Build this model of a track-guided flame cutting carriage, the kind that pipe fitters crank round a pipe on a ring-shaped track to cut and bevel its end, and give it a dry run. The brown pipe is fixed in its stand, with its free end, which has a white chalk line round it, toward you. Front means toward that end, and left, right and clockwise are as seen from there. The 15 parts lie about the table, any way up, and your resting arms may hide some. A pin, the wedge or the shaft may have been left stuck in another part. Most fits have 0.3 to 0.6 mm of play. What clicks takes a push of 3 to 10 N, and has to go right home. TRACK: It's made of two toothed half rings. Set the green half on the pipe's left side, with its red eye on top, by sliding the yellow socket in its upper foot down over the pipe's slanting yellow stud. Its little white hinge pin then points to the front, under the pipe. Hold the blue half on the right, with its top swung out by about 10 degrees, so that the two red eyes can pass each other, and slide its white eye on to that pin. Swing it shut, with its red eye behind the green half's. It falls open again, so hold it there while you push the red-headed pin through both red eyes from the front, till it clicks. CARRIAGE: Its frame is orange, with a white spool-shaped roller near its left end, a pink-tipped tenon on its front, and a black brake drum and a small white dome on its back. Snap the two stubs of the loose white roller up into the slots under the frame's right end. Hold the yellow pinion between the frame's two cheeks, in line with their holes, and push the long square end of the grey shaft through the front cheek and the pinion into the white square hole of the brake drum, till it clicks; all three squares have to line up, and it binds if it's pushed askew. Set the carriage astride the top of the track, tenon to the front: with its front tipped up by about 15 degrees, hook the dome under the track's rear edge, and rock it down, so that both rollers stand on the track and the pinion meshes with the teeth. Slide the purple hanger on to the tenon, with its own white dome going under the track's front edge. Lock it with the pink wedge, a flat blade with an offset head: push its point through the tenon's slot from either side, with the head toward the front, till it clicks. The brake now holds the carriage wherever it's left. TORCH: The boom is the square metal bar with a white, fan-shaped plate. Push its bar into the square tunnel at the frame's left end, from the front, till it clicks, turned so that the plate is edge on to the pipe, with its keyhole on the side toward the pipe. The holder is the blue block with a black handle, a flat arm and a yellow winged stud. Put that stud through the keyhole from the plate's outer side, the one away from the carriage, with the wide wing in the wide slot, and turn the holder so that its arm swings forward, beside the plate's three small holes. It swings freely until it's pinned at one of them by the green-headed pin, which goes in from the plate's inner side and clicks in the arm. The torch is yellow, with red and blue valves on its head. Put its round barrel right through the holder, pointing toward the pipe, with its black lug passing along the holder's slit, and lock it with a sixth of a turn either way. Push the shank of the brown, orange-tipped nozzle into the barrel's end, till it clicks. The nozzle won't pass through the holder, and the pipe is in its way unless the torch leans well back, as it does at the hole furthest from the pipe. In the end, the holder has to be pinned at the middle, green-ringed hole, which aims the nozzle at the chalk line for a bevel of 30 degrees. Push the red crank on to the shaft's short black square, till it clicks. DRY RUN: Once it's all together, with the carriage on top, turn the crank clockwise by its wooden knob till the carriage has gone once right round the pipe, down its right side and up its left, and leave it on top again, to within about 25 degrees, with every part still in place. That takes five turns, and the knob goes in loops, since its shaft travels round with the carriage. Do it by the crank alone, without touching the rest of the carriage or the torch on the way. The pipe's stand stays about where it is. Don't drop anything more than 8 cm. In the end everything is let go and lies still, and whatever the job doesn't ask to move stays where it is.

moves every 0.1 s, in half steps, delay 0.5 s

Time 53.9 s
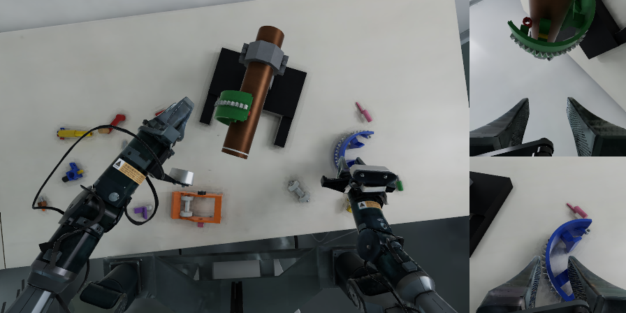C588 R574659251509567573600496492036 L476612278555531578445583506050

R506500525507504501500
R506500525507502501500
R506502525506502503500
R504498521506502503500
R504496518504504501500
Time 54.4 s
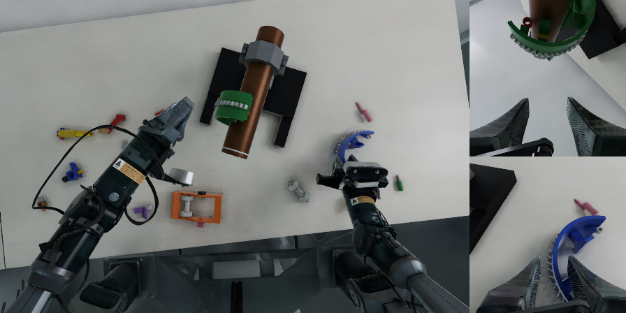C588 R572663253506568573600497494036 L476612278555531578445583506050

R504496518506504500500
R504498518506504500500
R506498517504502501500
R504494516506502503500
R503492514506504503500
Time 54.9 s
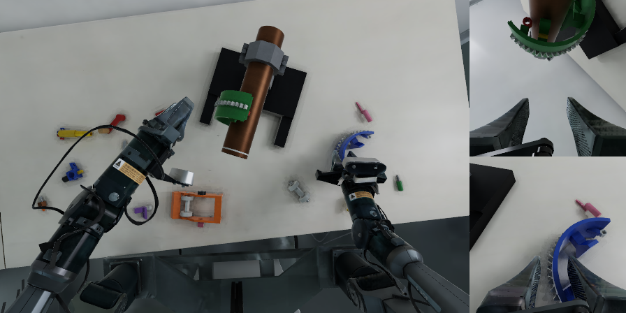C588 R572665255506568573600497495036 L476612278555531578445583506050

R504494513504504501500
R504494513506504500500
R504494513506502500465
R503494508504502501465
R503496506503502500480
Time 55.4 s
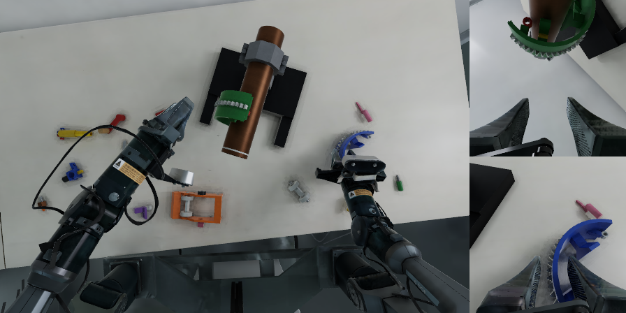C588 R572666256506568573600497495036 L476612278555531578445583506050

R503498503501502501492
R501496504501500501492
R500498503500500500492
hold
hold
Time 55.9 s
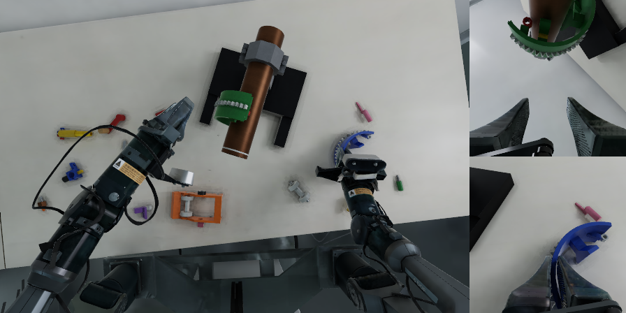C588 R573665258506567574600498494009 L476612278555531578445583506050

hold
hold
R500484497 L500504489489498489500
R501468499 L499508479479494476500
R500454500501500501492 L501510467472496466484
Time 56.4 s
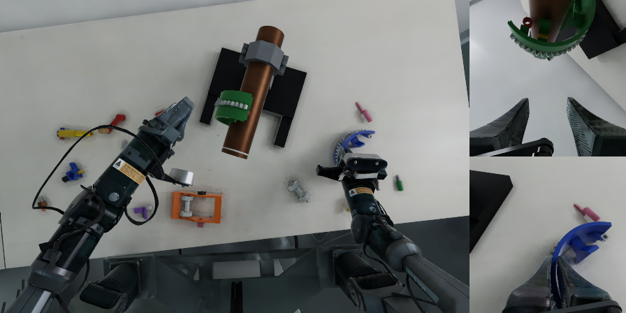C588 R573665258507566574600498493009 L476612278555531578445583506050

R497448500 L504510456469498463484
R486438497507506516492 L510510448469502460492
R472428494511510528492 L513510442469506460500
R462428487511512540492 L516512439468510462500
R458432483508512545492 L518512436466512463500
R458444477503512551492 L523516432465512465500
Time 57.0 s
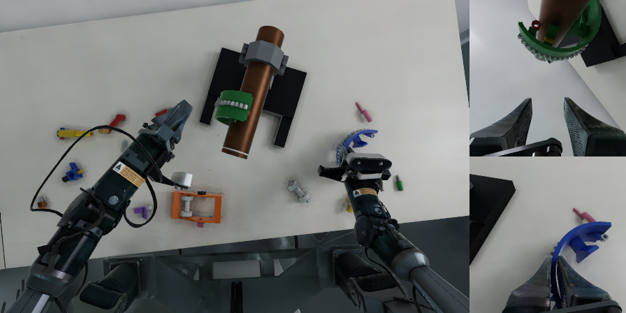C588 R573660258506567574600498493009 L476613276557531576456590495039

R458452474500512551492 L523518429465514467500
R458462472494512551492 L523520426462514470500
R458466469490510549492 L523520426460514472500
R458470469486510548492 L523522424456516473500
R456474467484508549492 L523522424456516476500
